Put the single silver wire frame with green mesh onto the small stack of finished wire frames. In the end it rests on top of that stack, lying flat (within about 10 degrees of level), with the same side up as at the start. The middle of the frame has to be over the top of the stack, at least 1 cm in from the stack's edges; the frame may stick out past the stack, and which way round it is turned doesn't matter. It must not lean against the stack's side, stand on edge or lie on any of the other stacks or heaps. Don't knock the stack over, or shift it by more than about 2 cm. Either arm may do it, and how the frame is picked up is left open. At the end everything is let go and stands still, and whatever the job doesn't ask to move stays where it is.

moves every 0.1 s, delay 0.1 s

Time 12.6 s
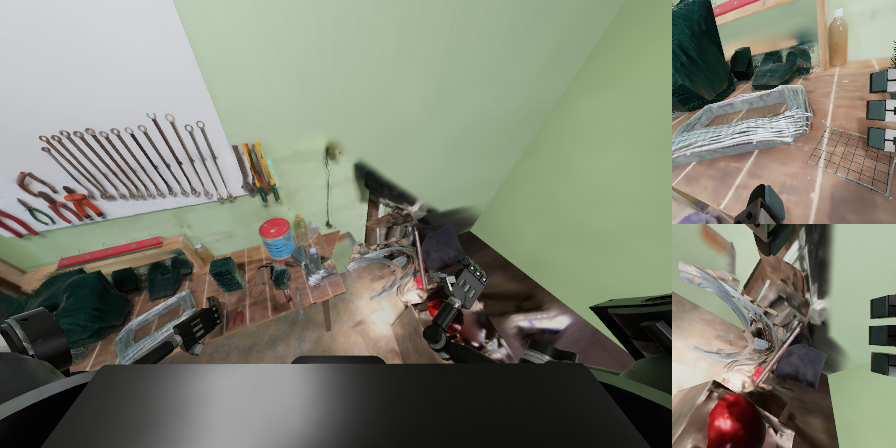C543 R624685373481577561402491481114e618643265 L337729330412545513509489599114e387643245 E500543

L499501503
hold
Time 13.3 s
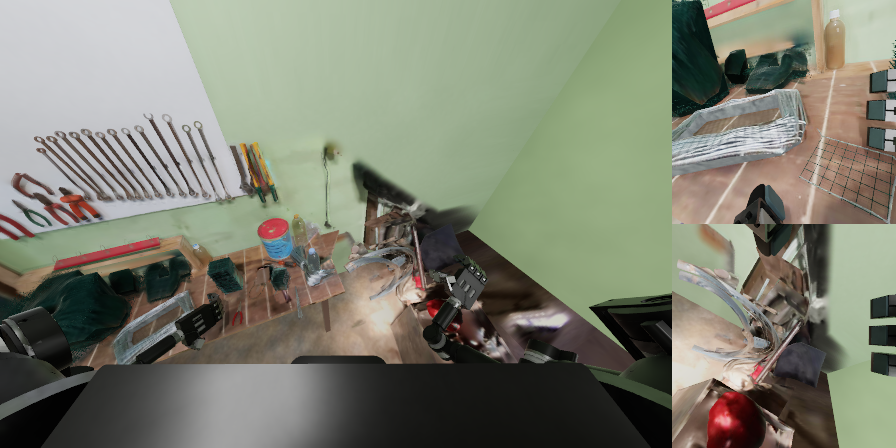C543 R624685373481577561402491481114e618643265 L336729333412545513509489599101e385643247 E500543

L500503501500500500505
L500503501e489497493
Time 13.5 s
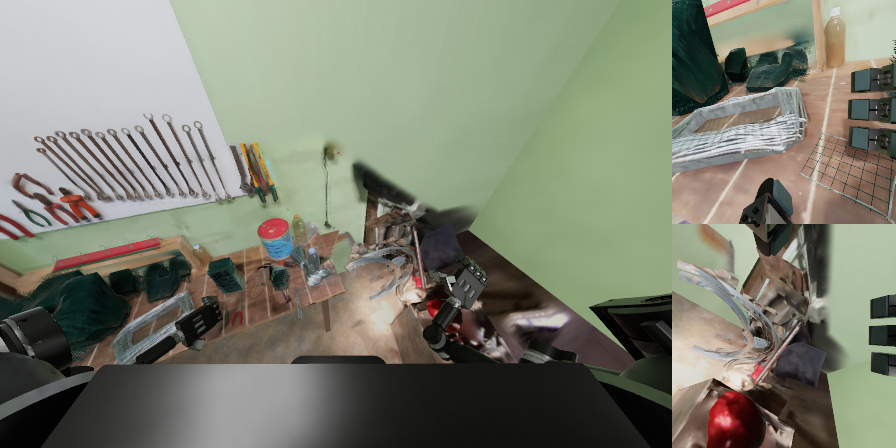C543 R624685373481577561402491481114e618643265 L336730333412545513509489599092e385643247 E500543

L500502501e487496491
L498502500
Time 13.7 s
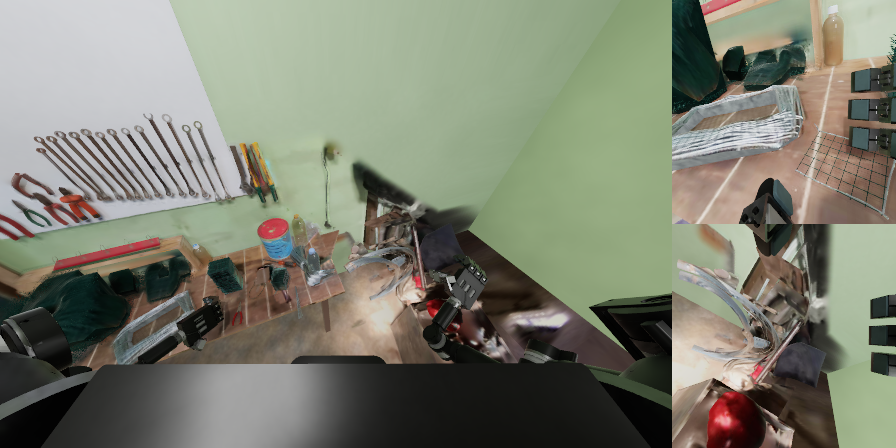C543 R624685373481577561402491481114e618643265 L337731333412546513509489599092e383642246 E500543

L499502501
L500502501
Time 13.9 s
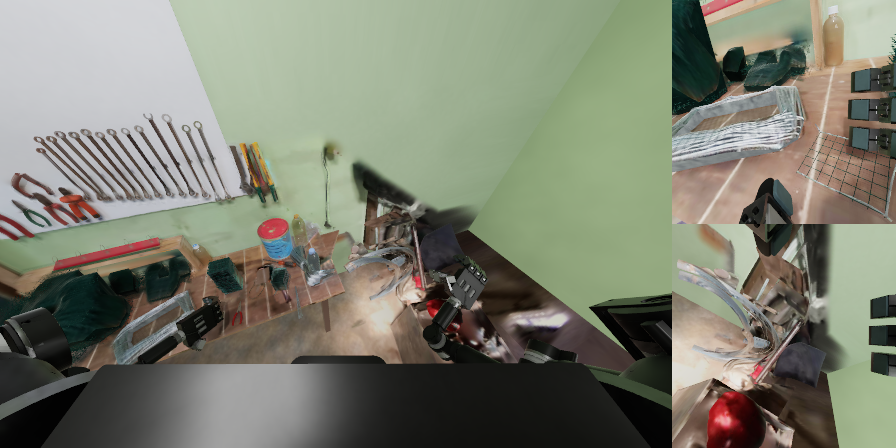C543 R624685373481577561402491481114e618643265 L336732333412545513509489599092e382642245 E500543

L500502501
L500502501e494498498
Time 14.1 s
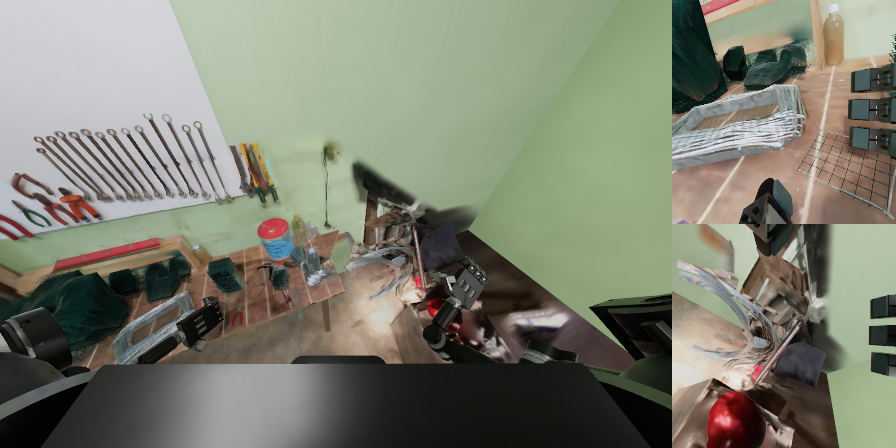C543 R624685373481577561402491481114e618643265 L336732333412545513509490599092e382642246 E500543

L500503501e493498498
L499503500
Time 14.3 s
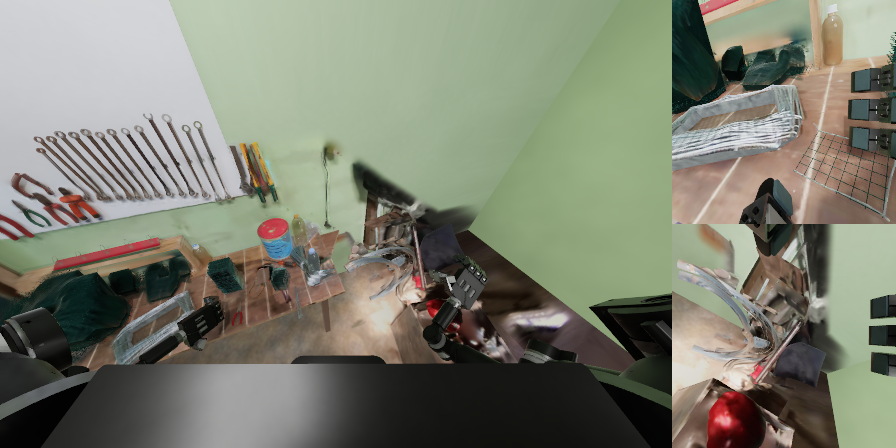C543 R624685373481577561402491481114e618643265 L336732334412545513509489599092e380642245 E500543

L499502501
L500502501
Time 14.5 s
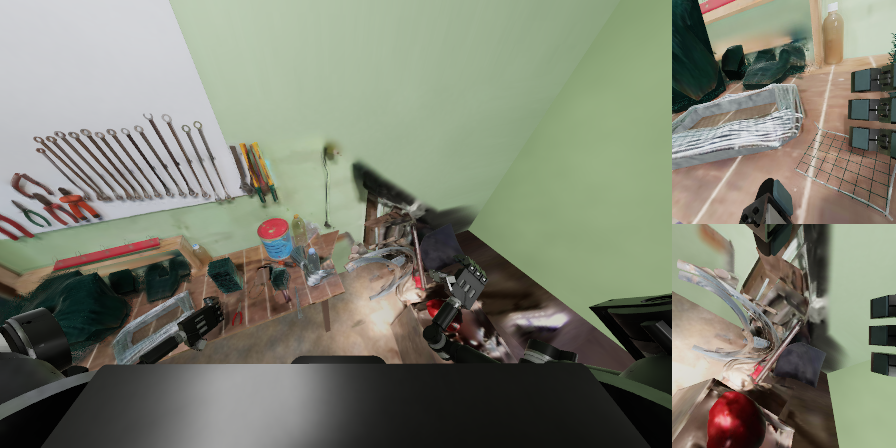C543 R624685373481577561402491481114e618643265 L336733333412545513509489599092e380642246 E500543

L500502501
L500502501
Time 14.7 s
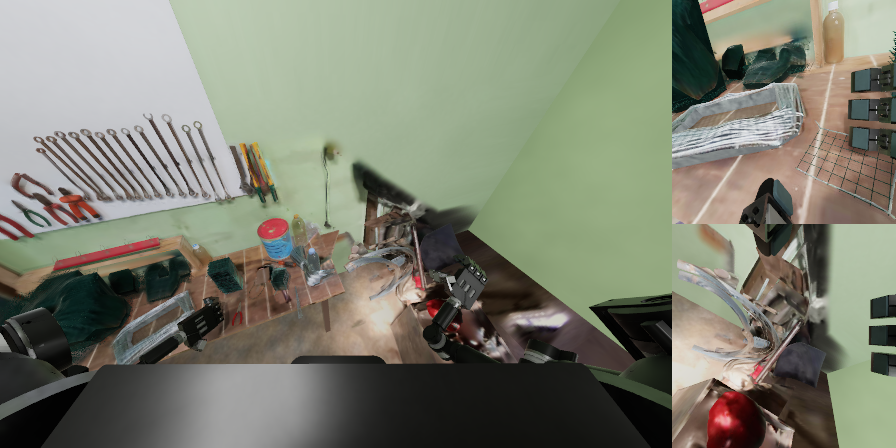C543 R624685373481577561402491481114e618643265 L336733333412545513509489599092e380642246 E500543

L500503501
L500503501
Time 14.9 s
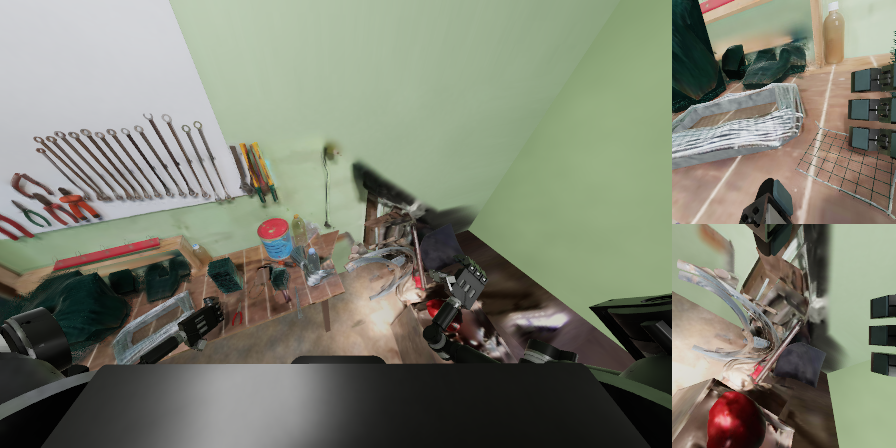C543 R624685373481577561402491481114e618643265 L336734334412545513509489599092e380642247 E500543

L500500500
L500500500
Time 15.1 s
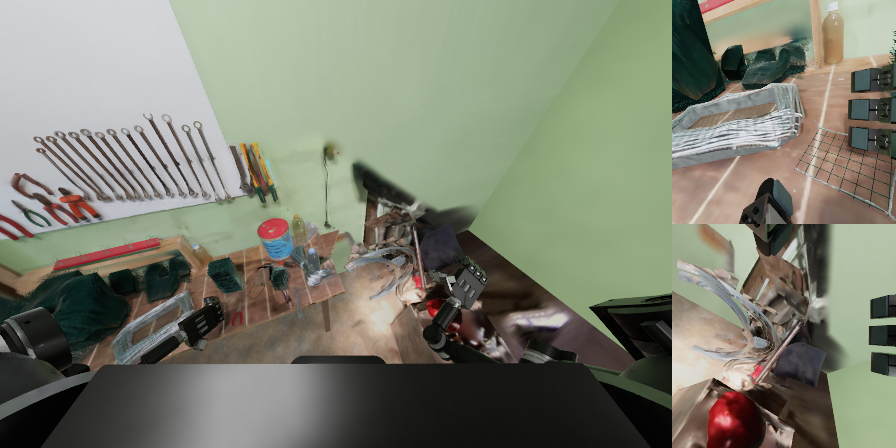C543 R624685373481577561402491481114e618643265 L336734334412545513509489599092e380642247 E500543

hold
hold
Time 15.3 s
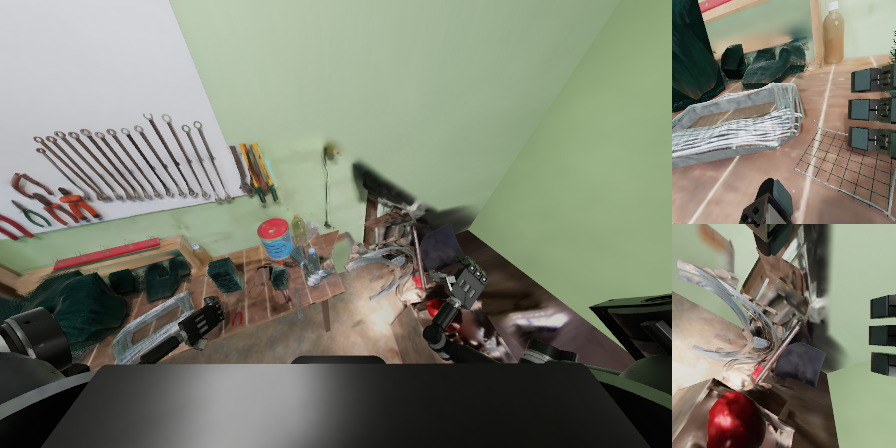C543 R624685373481577561402491481114e618643265 L336734334412545513509489599092e380642247 E500543

L500502500
L500504500
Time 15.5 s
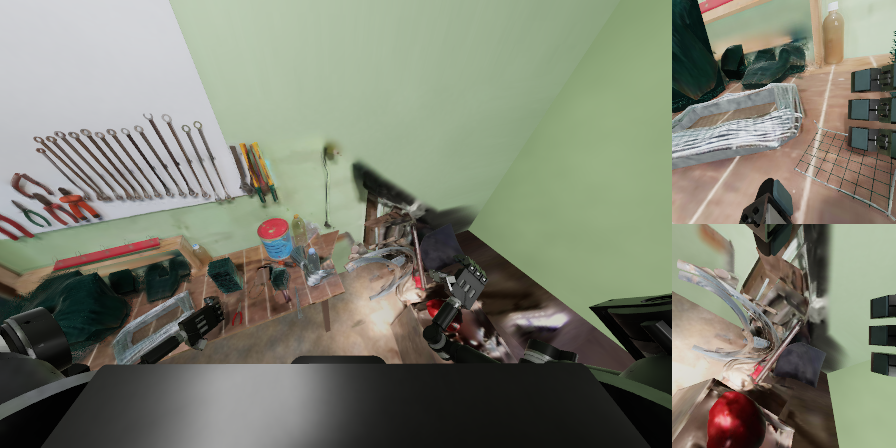C543 R624685373481577561402491481114e618643265 L336734334412545514509489599092e380642247 E500543

L502503494
L504501489
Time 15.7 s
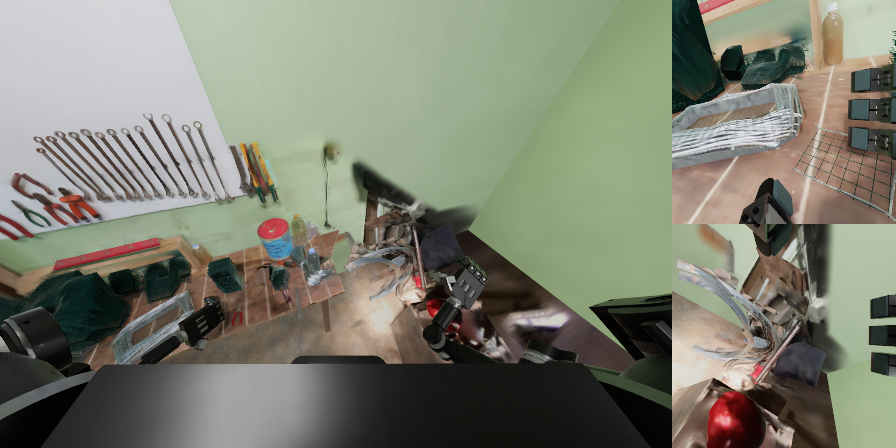C543 R624685373481577561402491481114e618643265 L336734334412545514510488599092e380642247 E500543

L505500486
L505501485
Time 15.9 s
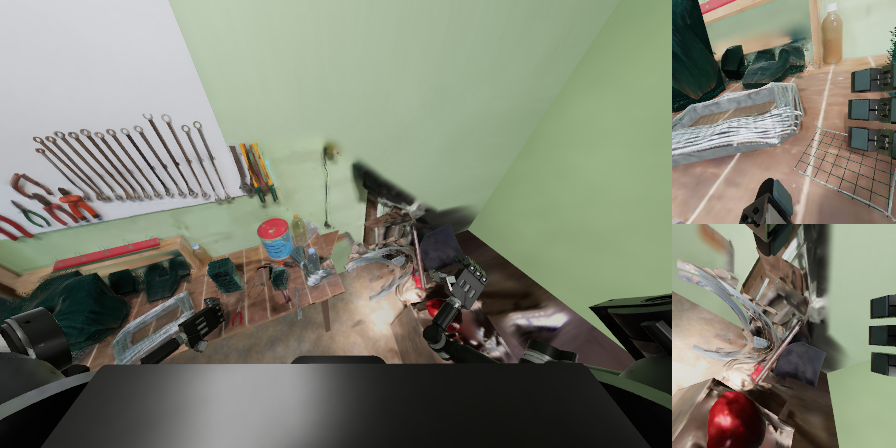C543 R624685373481577561402491481114e618643265 L337734332412545514510488599092e381642246 E500543

L504501488
L505501488
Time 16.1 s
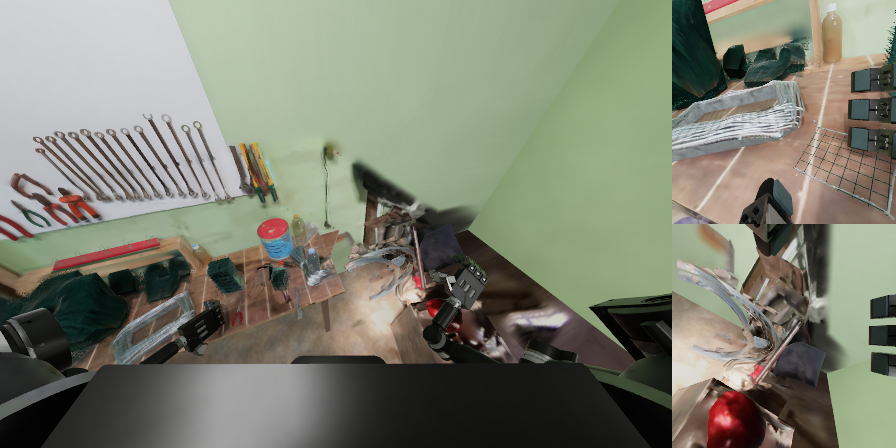C543 R624685373481577561402491481114e618643265 L338734329412545514510488599092e382642243 E500543

L505501487
L505501485
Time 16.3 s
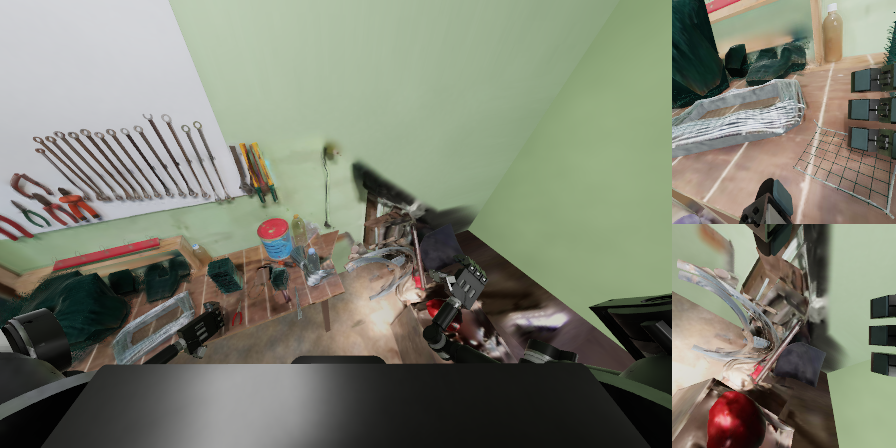C543 R624685373481577561402491481114e618643265 L339734326412544514510488599092e383641241 E500543

L505501486
L504501488
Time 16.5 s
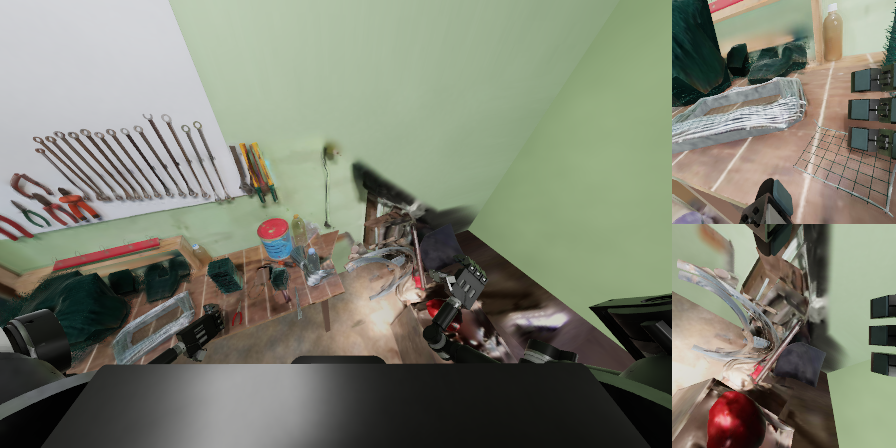C543 R624685373481577561402491481114e618643265 L340734324412545514510488599092e384641239 E500543

L504500488e500497488
L505501488e500496488
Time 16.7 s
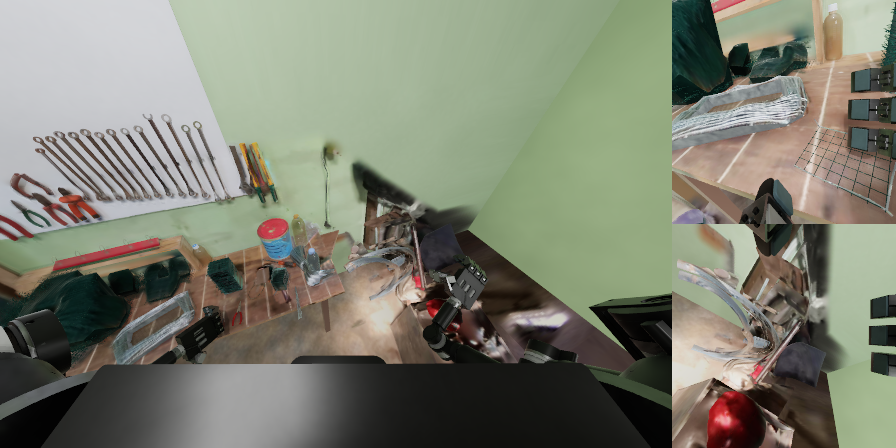C543 R624685373481577561402491481114e618643265 L341734322412545514510488599092e384640237 E500543

L504501488
L503500490
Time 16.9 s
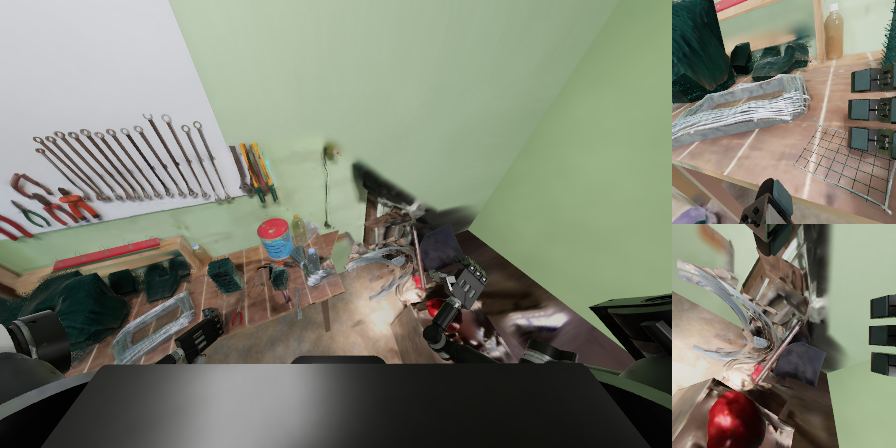C543 R624685373481577561402491481114e618643265 L341734319412545514510488599092e384640235 E500543

L503501490
L503501491
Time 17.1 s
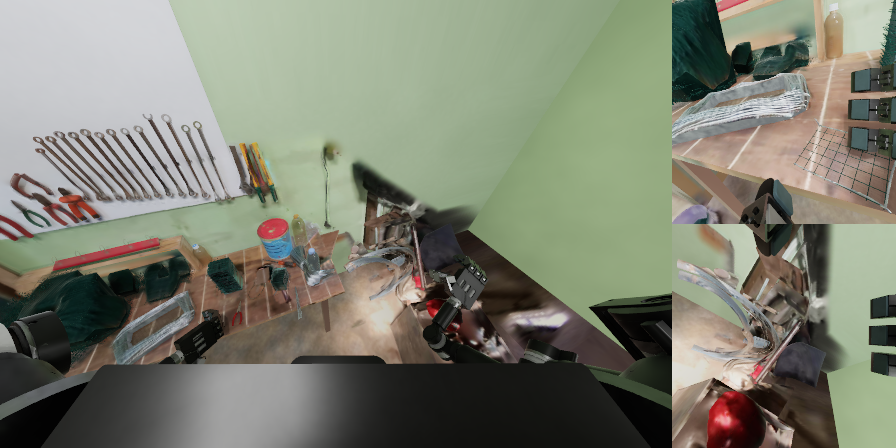C543 R624685373481577561402491481114e618643265 L342734317412545514510488599092e385639233 E500543

L503501493
L502501494
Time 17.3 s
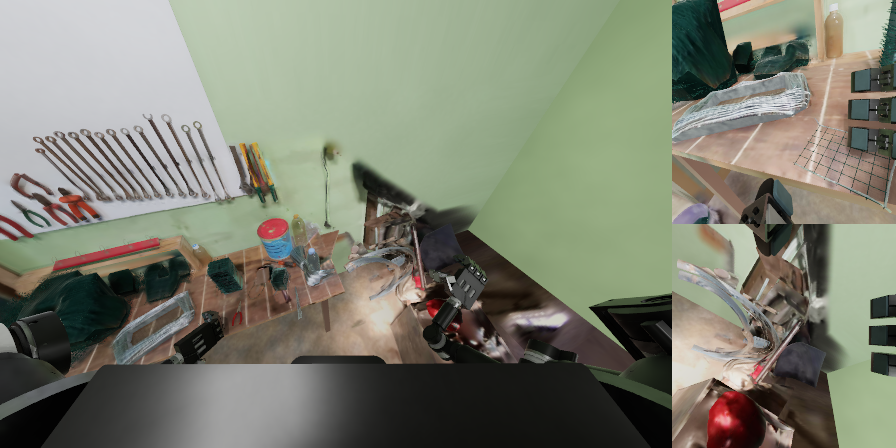C543 R624685373481577561402491481114e618643265 L343734316412545514510488599092e386639232 E500543

L502501494
L502501494
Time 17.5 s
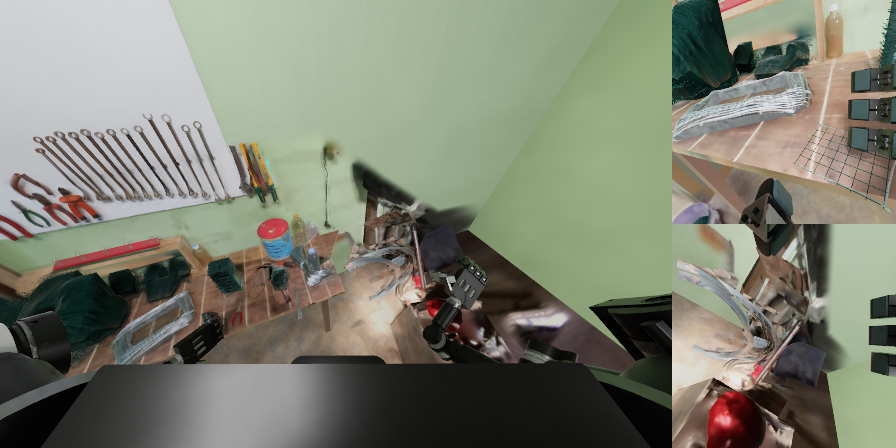C543 R624685373481577561402491481114e618643265 L343734315412545514510488599092e386639232 E500543

L502500494
L502500495
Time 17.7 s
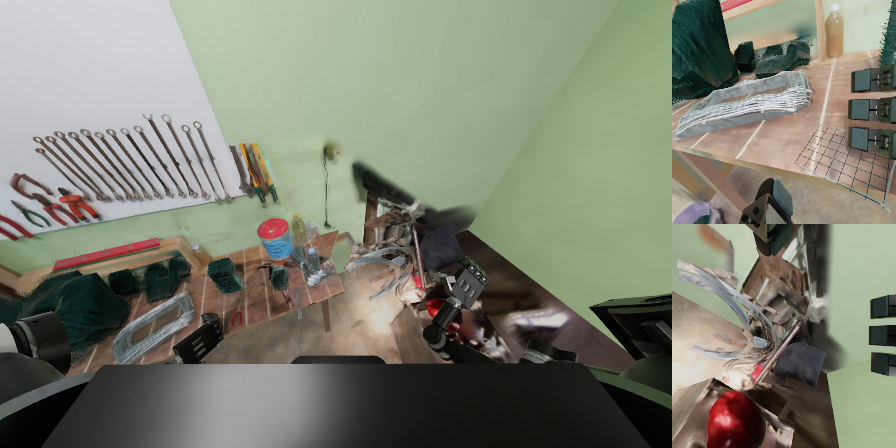C543 R624685373481577561402491481114e618643265 L343734314412545514510488599092e386639231 E500543

L502501495
L502501496
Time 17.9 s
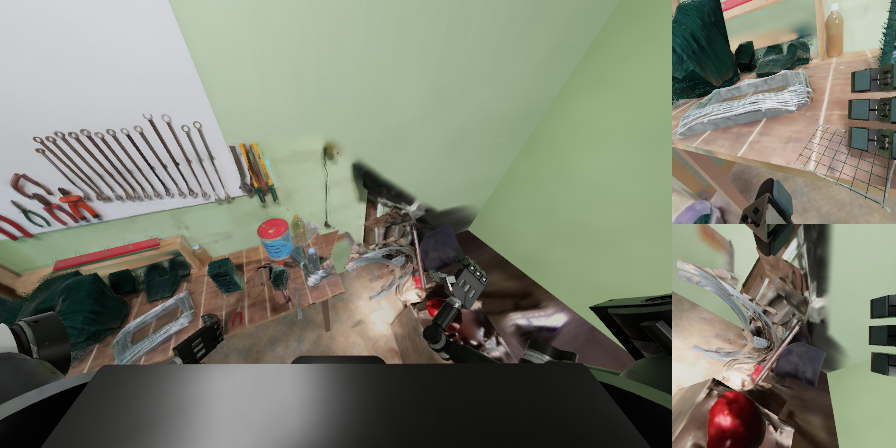C543 R624685373481577561402491481114e618643265 L344734313412545514510488599092e387638230 E500543

L501501496
L501500497
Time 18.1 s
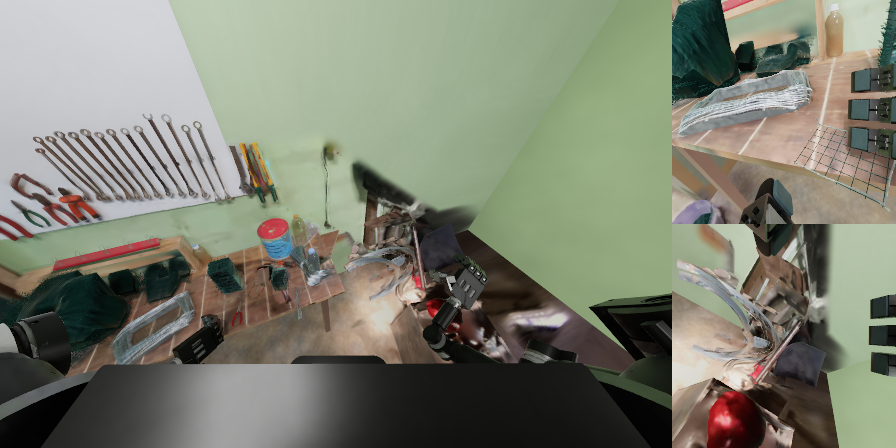C543 R624685373481577561402491481114e618643265 L344734312412545514510488599092e387638230 E500543

L501500497
L501501497
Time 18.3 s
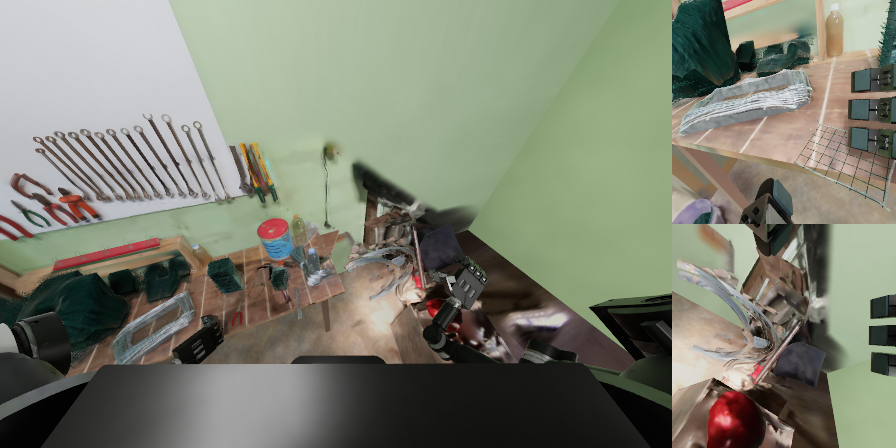C543 R624685373481577561402491481114e618643265 L344734311412545514510488599092e387638229 E500543

L501501497
L501500497
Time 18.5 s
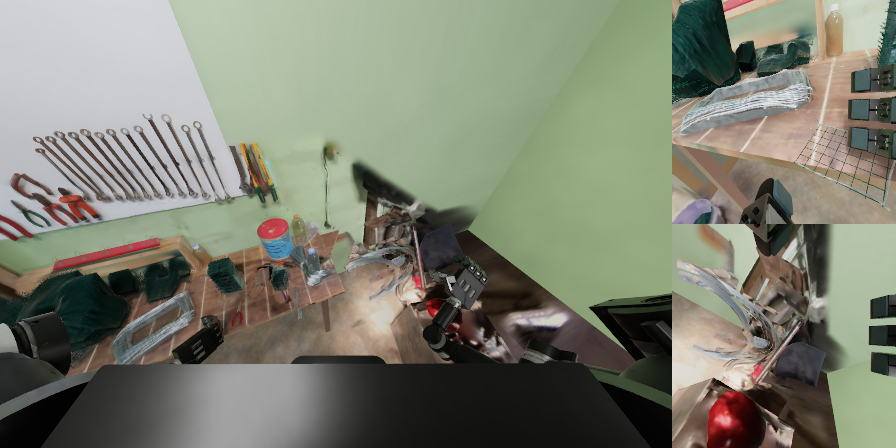C543 R624685373481577561402491481114e618643265 L345734311412545514510488599092e388638229 E500543

L501501497
L501501497
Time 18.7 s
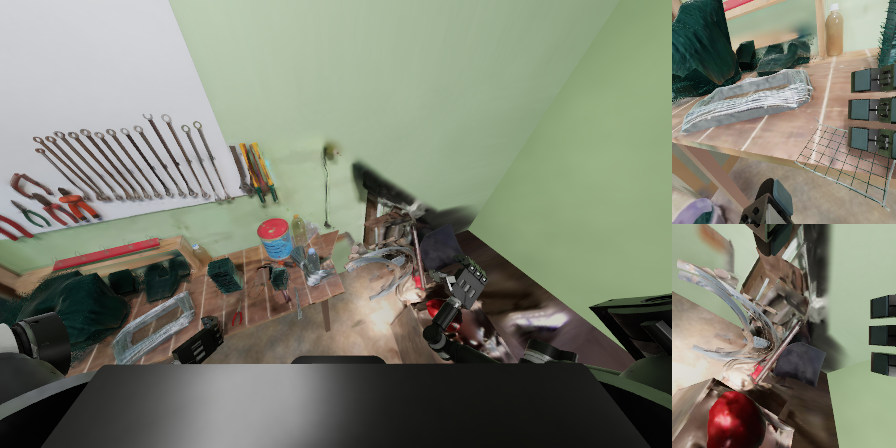C543 R624685373481577561402491481114e618643265 L345734310412545514510488599092e388638229 E500543

L501500497
L501501497
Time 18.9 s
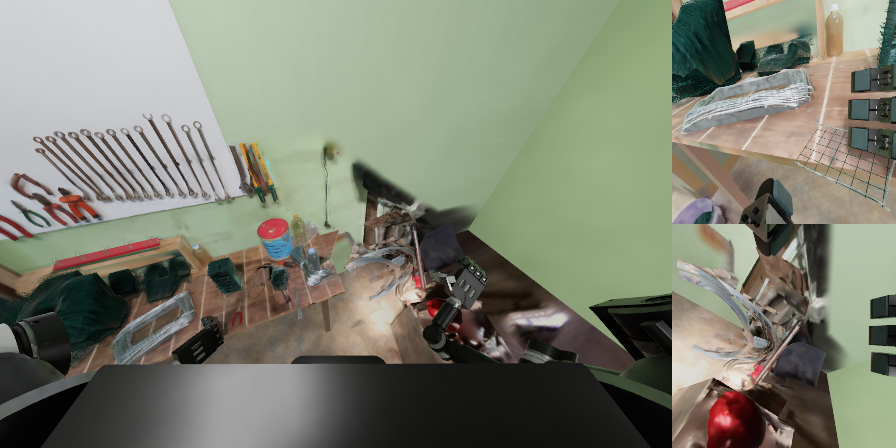C543 R624685373481577561402491481114e618643265 L345734310412545514510488599092e388638228 E500543

L501501497
L501501497
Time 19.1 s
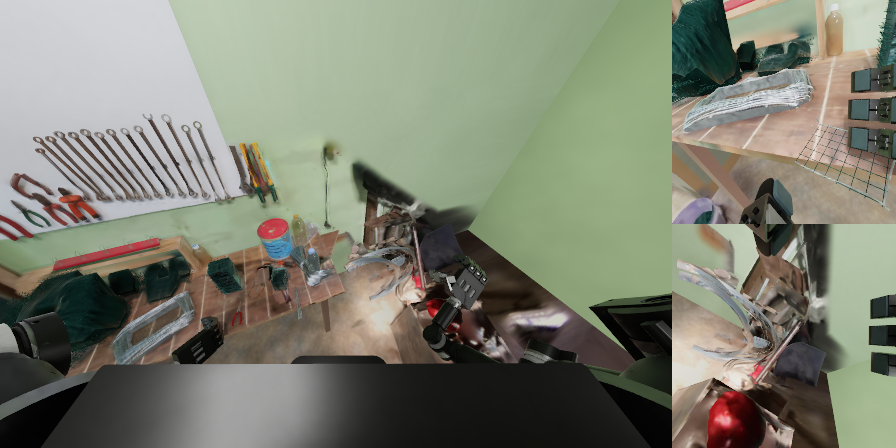C543 R624685373481577561402491481114e618643265 L345734309412545514510488599092e388638228 E500543

L501501498
L500500499
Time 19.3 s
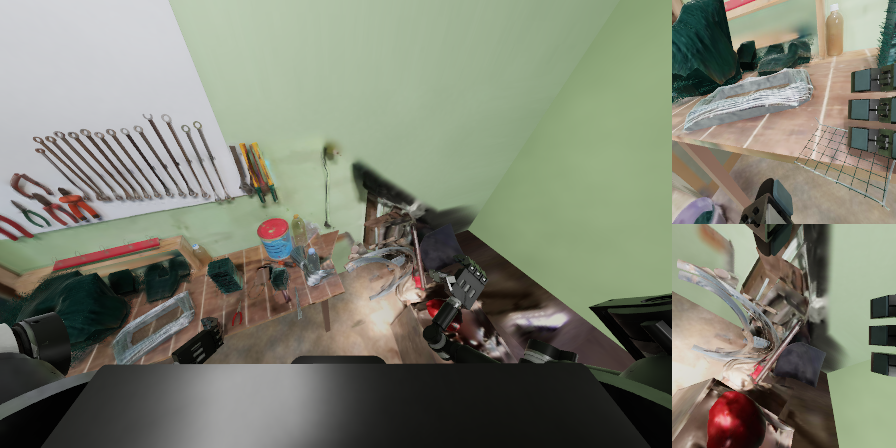C543 R624685373481577561402491481114e618643265 L345734309412545514510488599092e388638228 E500543

hold
hold
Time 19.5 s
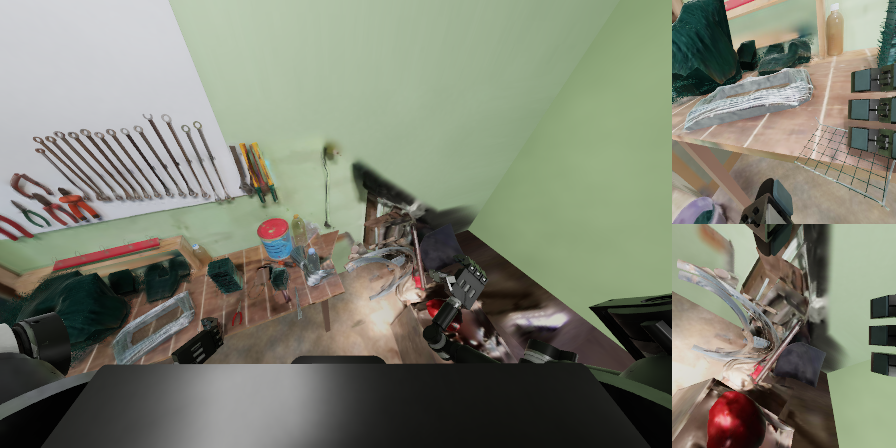C543 R624685373481577561402491481114e618643265 L345734309412545514510488599092e388638228 E500543

hold
L501501497
L502501496
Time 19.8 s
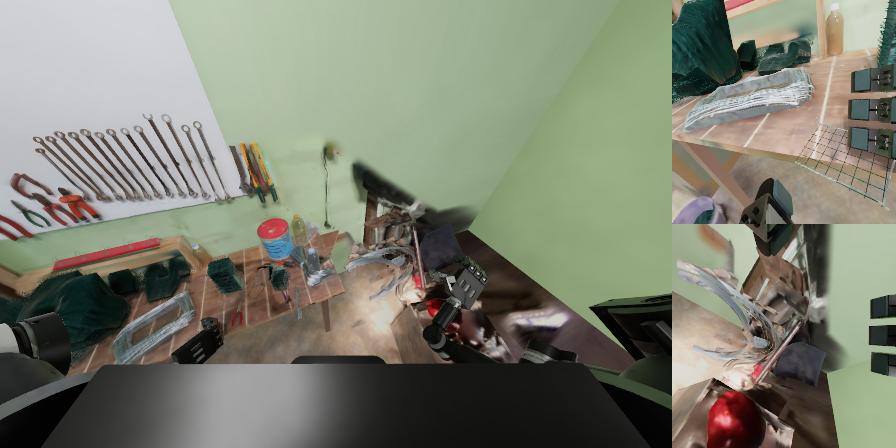C543 R624685373481577561402491481114e618643265 L345734309412545514510488599092e388638228 E500543

L501501497
hold
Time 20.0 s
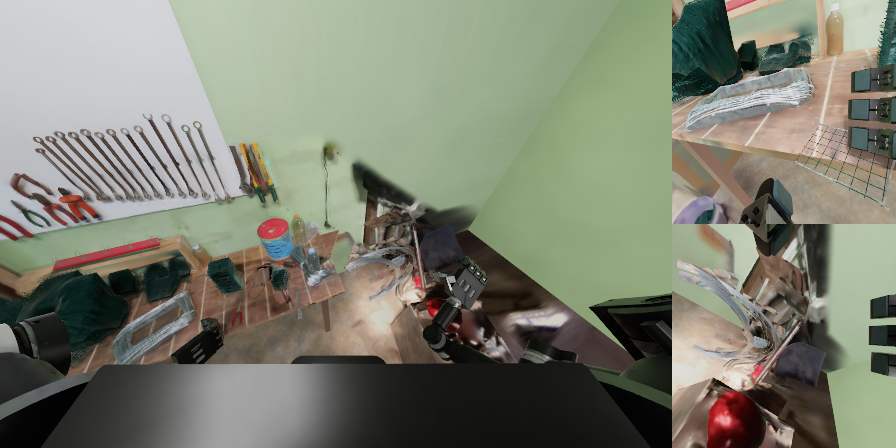C543 R624685373481577561402491481114e618643265 L346734308412545514510488599092e389638227 E500543

L500496498506505499500
L500492497513510499500
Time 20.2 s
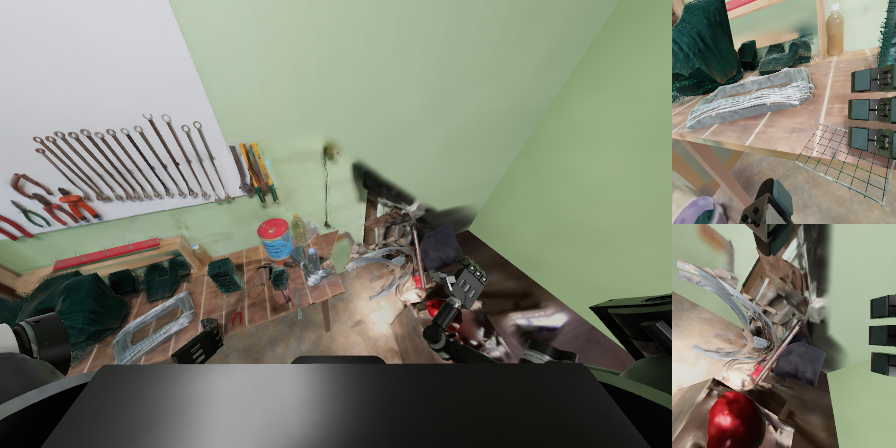C543 R624685373481577561402491481114e618643265 L346734307412545516511487599092e388638228 E500543

L505497498514511499500
L510505498512509498500
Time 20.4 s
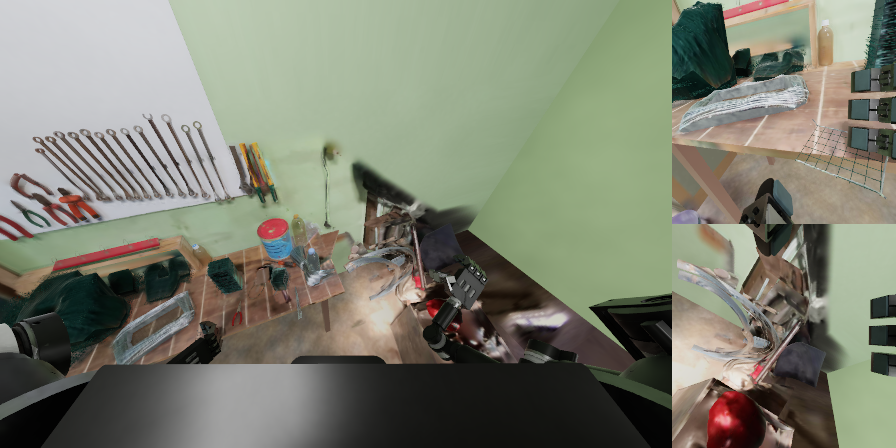C543 R624685373481577561402491481114e618643265 L346734305414543527519478596092e384638231 E500543

L509503502509506498500
L507502504509506499493
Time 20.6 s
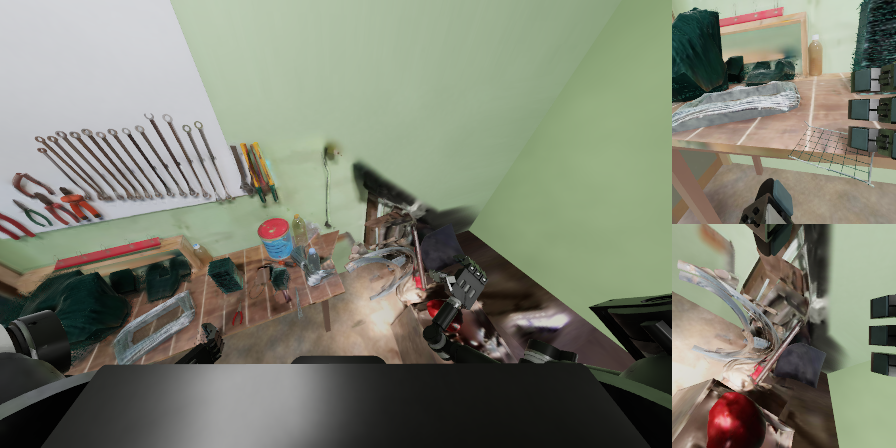C543 R624685373481577561402491481114e618644265 L349736304417542536525470592092e378641243 E500543

L511504503510508500493e482522542
L507505503507505498500
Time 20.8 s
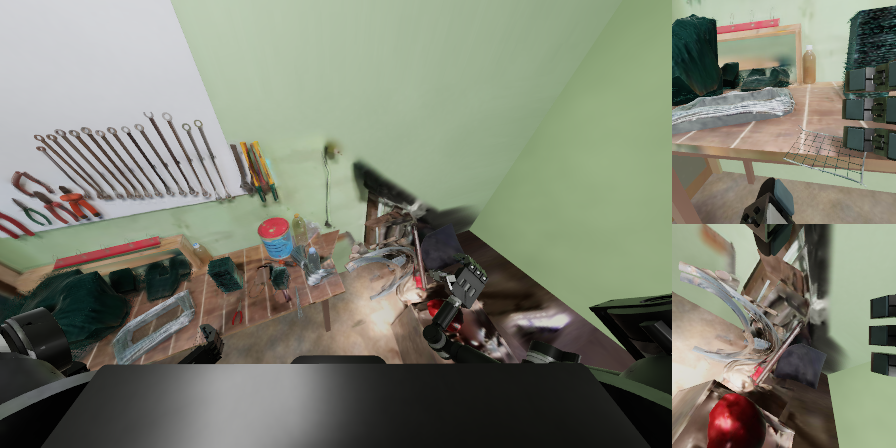C543 R623681373481577561402491480114e620643264 L351732305419538544530463588086e375641250 E500543

R501502500 L503504502507504498500
L507506500509506499500
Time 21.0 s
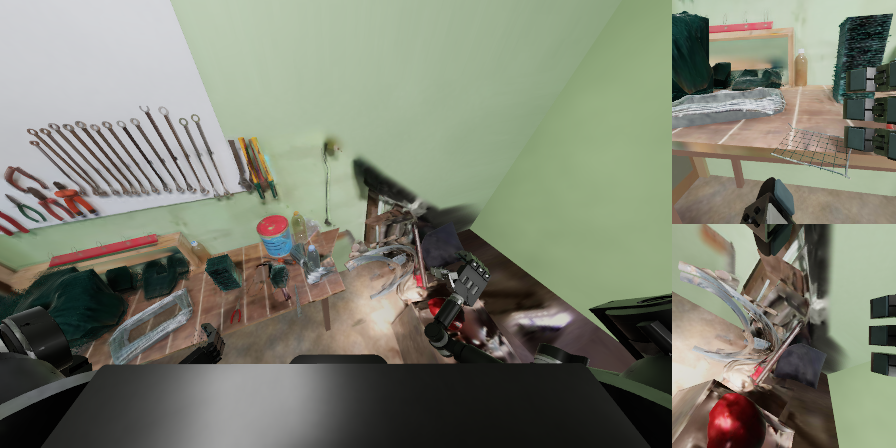C543 R623678373481577561402491481114e623643263 L352729305420538547531459586085e374641251 E500543

R501503500 L511506500508507501500
R501502499 L507507500508506499500e484522514
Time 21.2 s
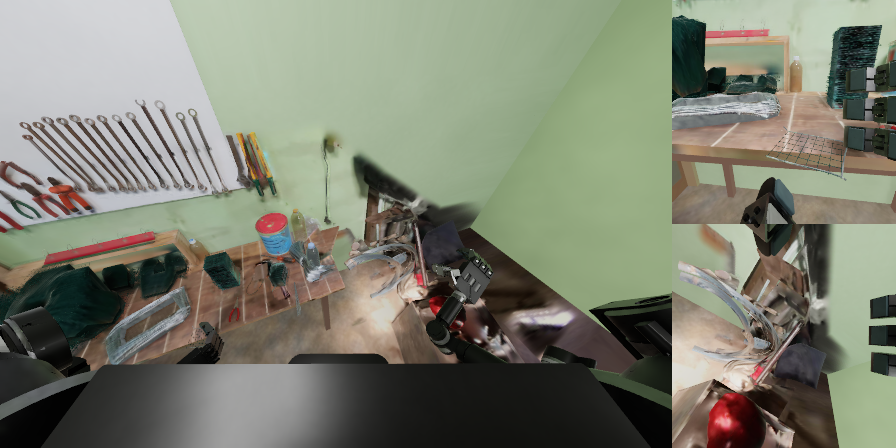C543 R623672373481577561402491481114e626642261 L354724306423534554536454581085e372640251 E500543

L504506499507505498500e483522515
L509507500509507498494e484521509
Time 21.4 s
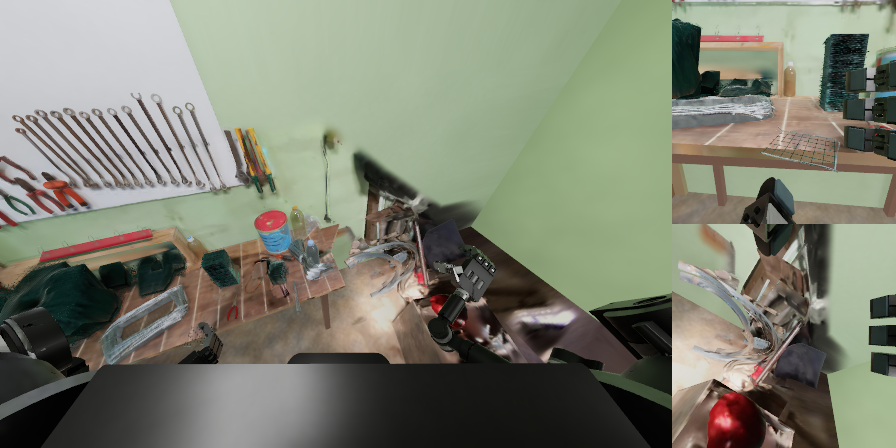C543 R623668373481577561402491481114e627642261 L355721305425532557538451578085e371640252 E500543

R500502500 L514507499508508500494
L507508498507506498500e491521501
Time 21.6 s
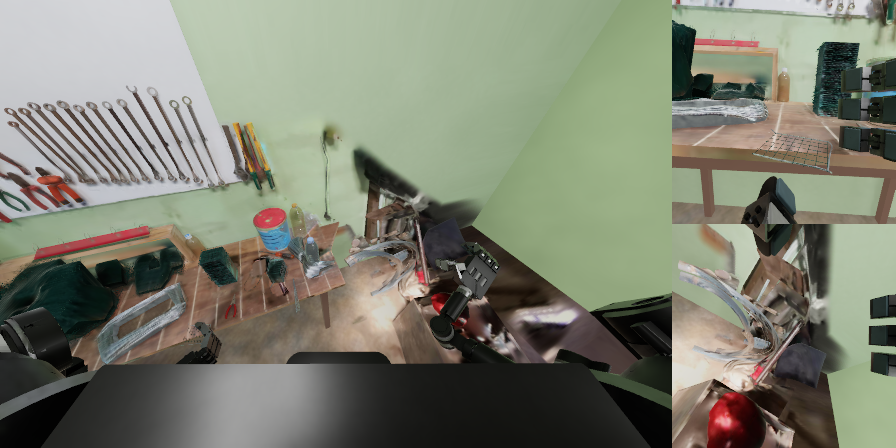C543 R623662373481577561402491481114e630641260 L358715306429527564543444571079e368639254 E500543

L504507499507504498500e491521503
R500503500 L509506501507506500500
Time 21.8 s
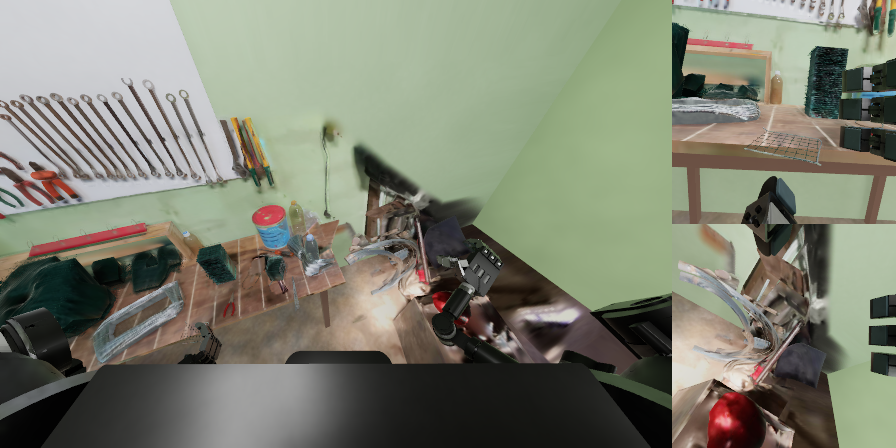C543 R623657373481577561402491481114e631641259 L359711305431525568544441567079e367639254 E500543

R500503500 L506506501507505499500
R501502500 L506507500509506498500
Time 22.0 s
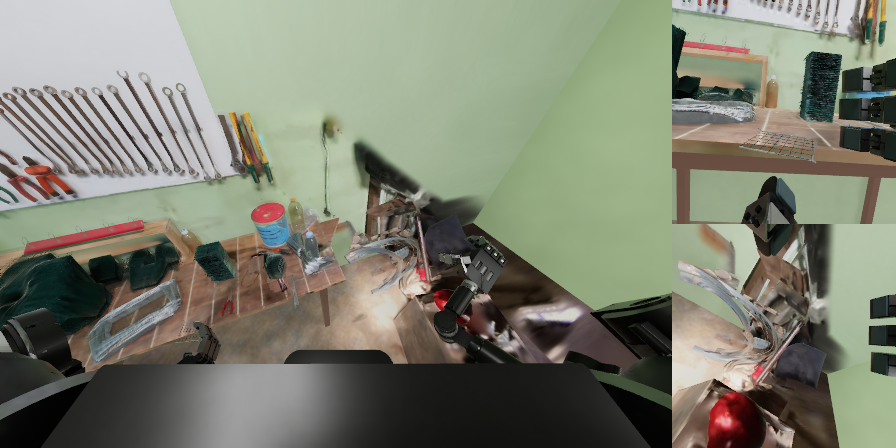C543 R623653373481577561402491481114e632641259 L360709305433523571546438564079e366639254 E500543

L507505501507506500500
L504504501503503500500
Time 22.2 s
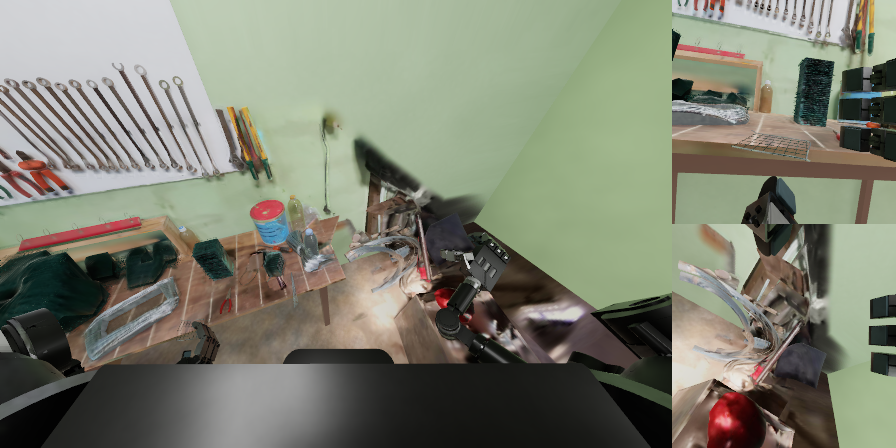C543 R623649373481577561402491481114e633640259 L362704305436519575549435558079e365638254 E500543

hold
hold
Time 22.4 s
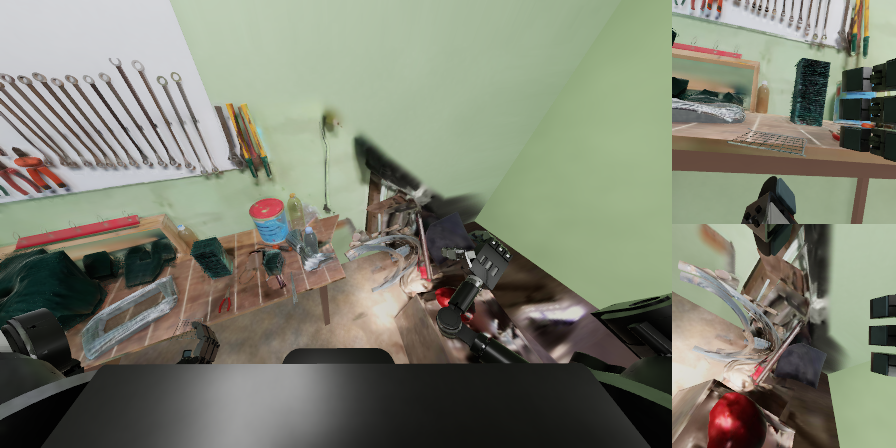C543 R623647373480577561402490481114e634640259 L362704305437518576549434557079e365638254 E500543

hold
hold
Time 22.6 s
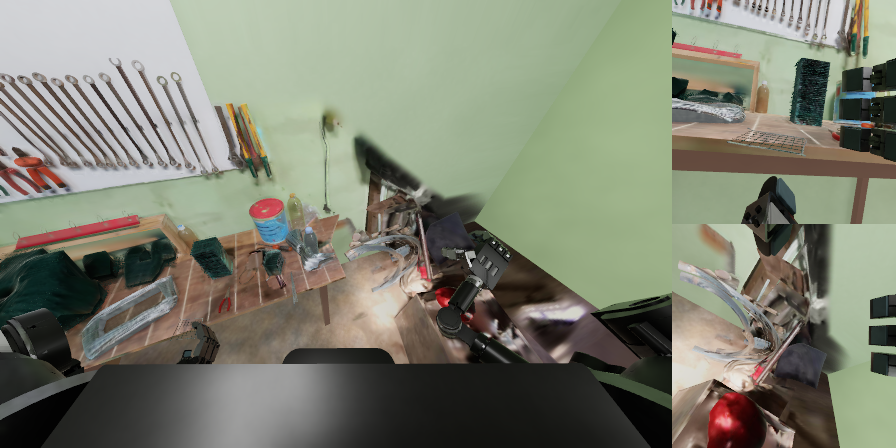C543 R623647373480577561402490481114e634640259 L363704305437518576549434557079e365638254 E500543

L498500506501498500500
L495501511501496499500
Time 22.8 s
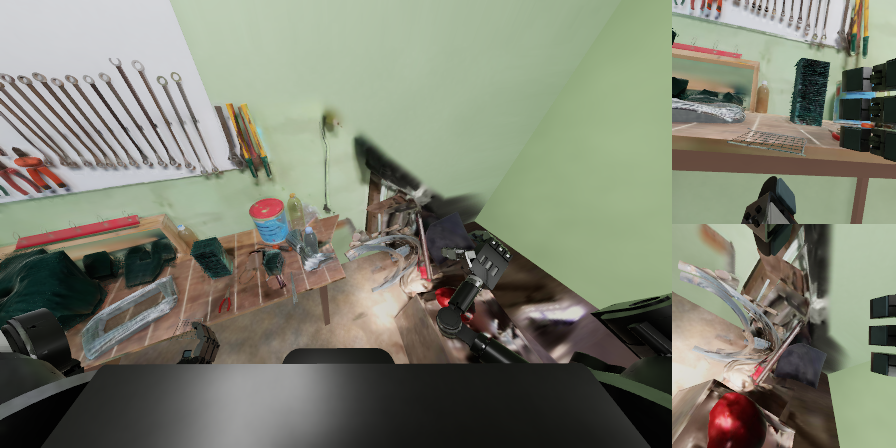C543 R623647373480577561402490481114e634640259 L362703306437518576549434557079e365638255 E500543

L495501512501496499500
L495500513501496500500
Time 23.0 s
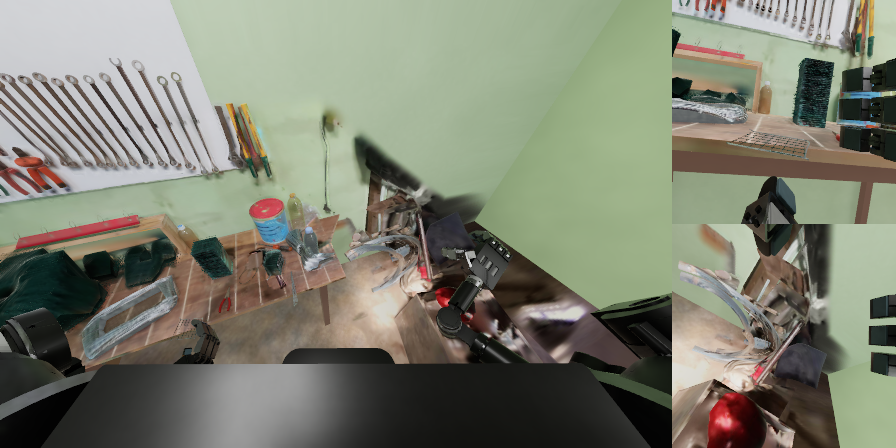C543 R623647373480577561402490481114e634640259 L361703308435518574547433558079e365639256 E500543

L495501512501496500500
L496501511501497500500
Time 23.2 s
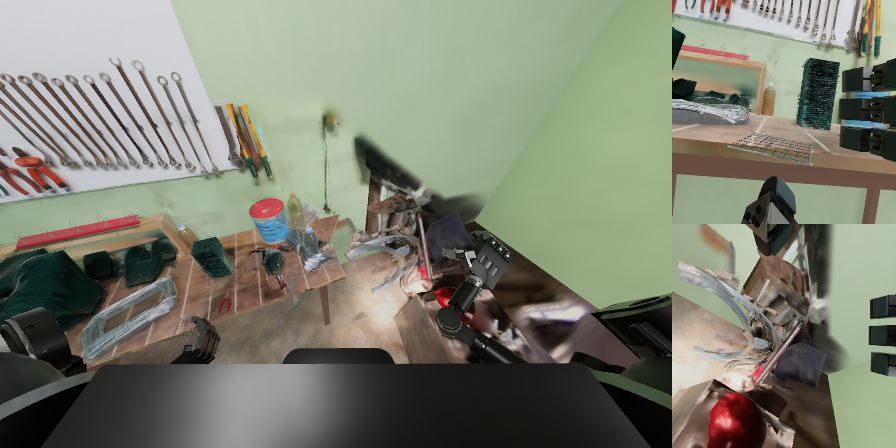C543 R623647373480577561402490481114e634640259 L360703310433518572545433558079e366639257 E500543

L497500509501498500500
L497500508501497500500
